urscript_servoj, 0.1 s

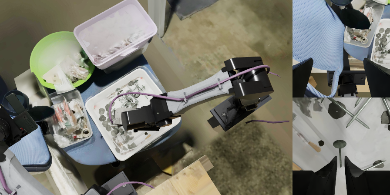R joints 70 107 69 -36 4 13, 128 26 38, 16 23 -96, 83 -55 1, 12. L joints 11 86 110 -87 5 10, 277 354 316, 46 -1 -89, 0 -100 1, 87. Camera 15 117 1022, 20 -13 -97, -56 -83 0
servoj([1.2220, 1.8683, 1.2025, -0.6324, 0.0762, 0.2202]) # right
rq_move(219) # right
servoj([0.1894, 1.5082, 1.9188, -1.5183, 0.0932, 0.1669]) # left
rq_move(0) # left

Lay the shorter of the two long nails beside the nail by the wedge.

servoj([1.1812, 1.9334, 1.4577, -0.8116, 0.0973, 0.3252]) # right
rq_move(220) # right
